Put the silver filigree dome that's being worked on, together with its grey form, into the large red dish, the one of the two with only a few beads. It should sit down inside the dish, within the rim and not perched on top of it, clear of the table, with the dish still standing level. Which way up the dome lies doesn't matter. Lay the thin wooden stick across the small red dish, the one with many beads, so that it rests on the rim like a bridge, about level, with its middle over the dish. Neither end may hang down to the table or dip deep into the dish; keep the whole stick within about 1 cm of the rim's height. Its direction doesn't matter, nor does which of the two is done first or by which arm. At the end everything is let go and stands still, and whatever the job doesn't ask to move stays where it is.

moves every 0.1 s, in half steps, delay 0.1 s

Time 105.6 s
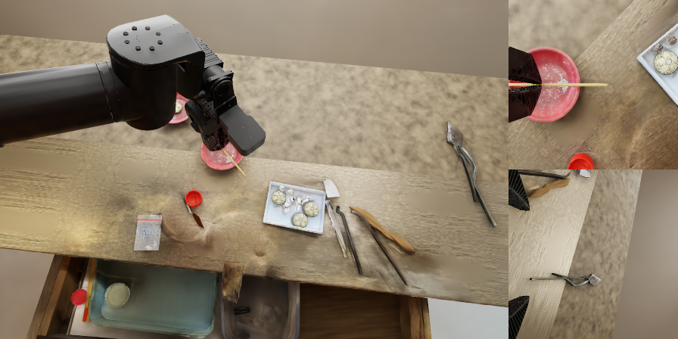C568 R621623263476559577596503528095e598633169 L482656327500600500422500437003e414567278

L500502500500500500519
L500480498500500500515
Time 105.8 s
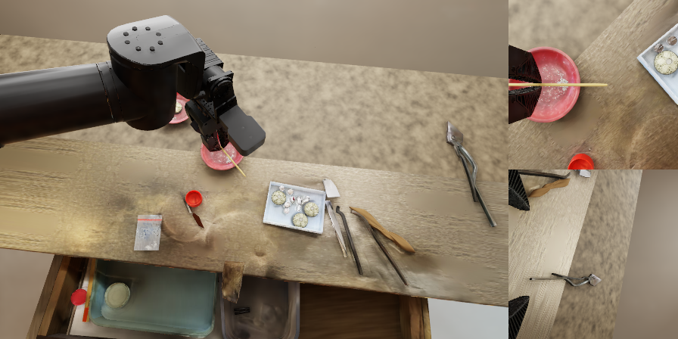C568 R621623263476559577596503528095e598633169 L482656327500600500422500437010e414567278

L500458498500500500506
L495428484502500500514
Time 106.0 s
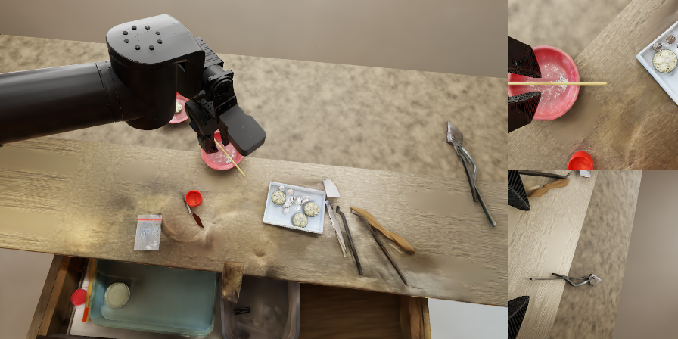C568 R621623263476559577596503528095e598633169 L482654326500600499422499437019e414566278

L490410469502500500513
L491426465502500498534
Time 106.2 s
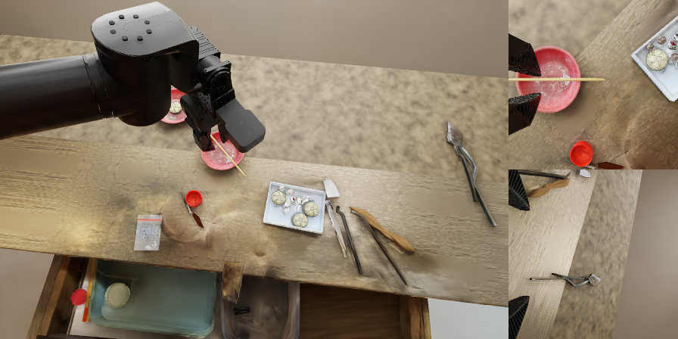C568 R621623263476559577596503528095e598633169 L481647324499600499422499437025e412563276

L491448465502500498528
L494474476500500500519
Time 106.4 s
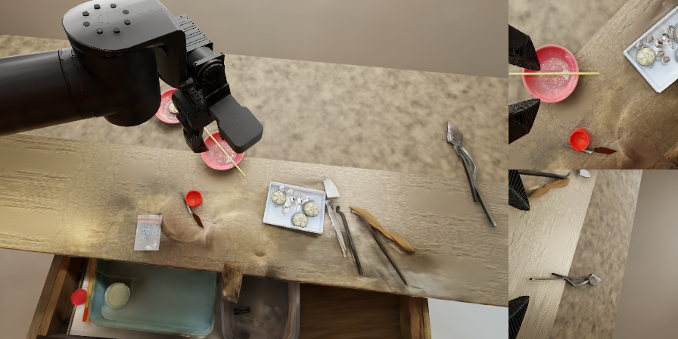C568 R621623263476559577596503528095e598633169 L480639319500600500422500437049e409560274

L500488494500500500507
hold
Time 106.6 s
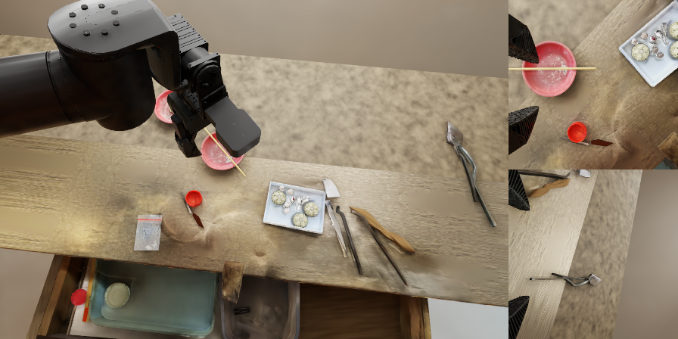C568 R621623263476559577596503528095e598633169 L479638318500600500422500437055e408559273

hold
hold
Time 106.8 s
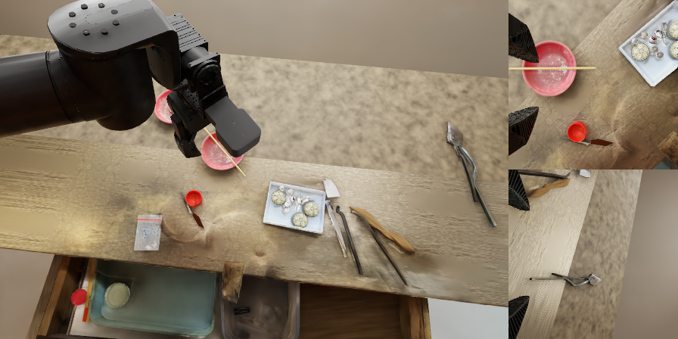C568 R621623263476559577596503528095e598633169 L479638318500600500422500437055e408559273

hold
hold
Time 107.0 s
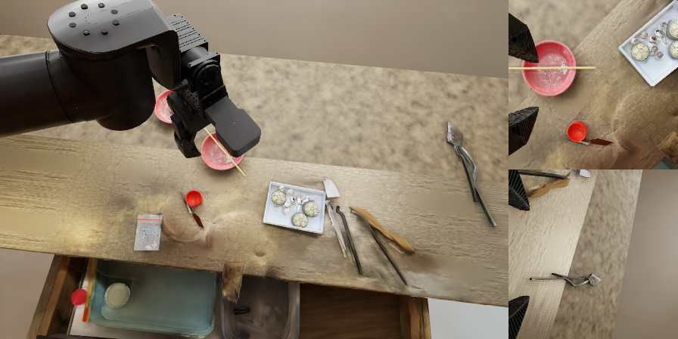C568 R621623263476559577596503528095e598633169 L479638318500600500422500437055e408559273

hold
hold
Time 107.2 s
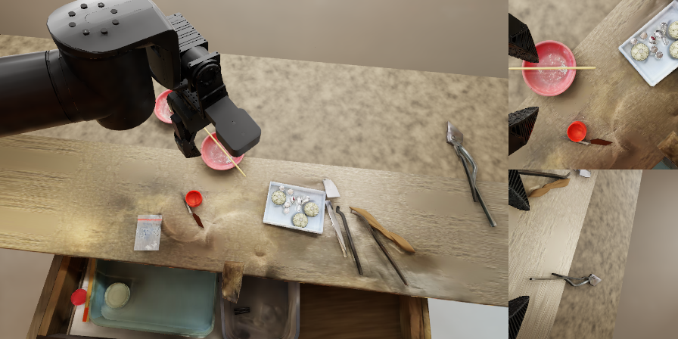C568 R621623263476559577596503528095e598633169 L479638318500600500422500437055e408559273

hold
hold
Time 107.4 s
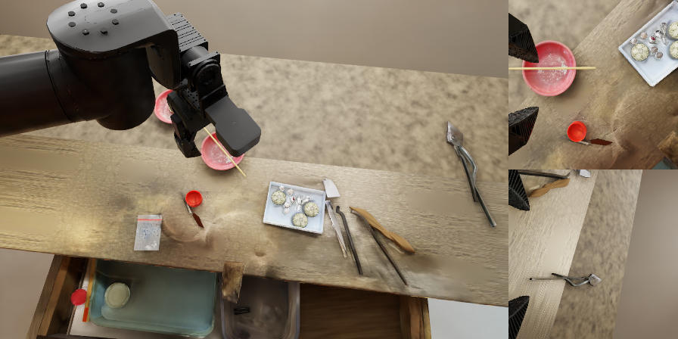C568 R621623263476559577596503528095e598633169 L479638318500600500422500437055e408559273

hold
hold
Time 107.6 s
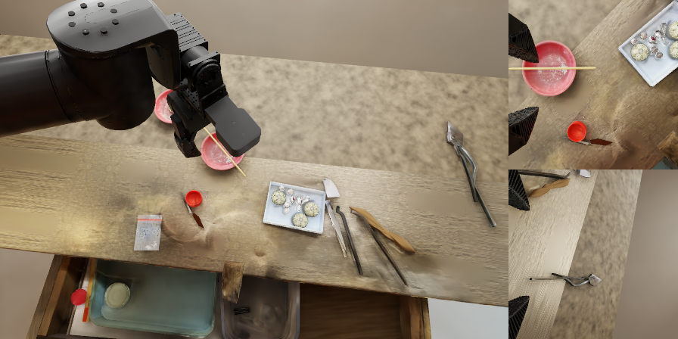C568 R621623263476559577596503528095e598633169 L479638318500600500422500437055e408559273

hold
hold
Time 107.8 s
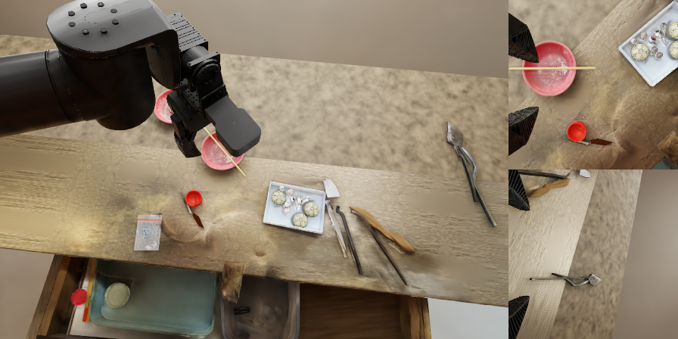C568 R621623263476559577596503528095e598633169 L479638318500600500422500437055e408559273

done
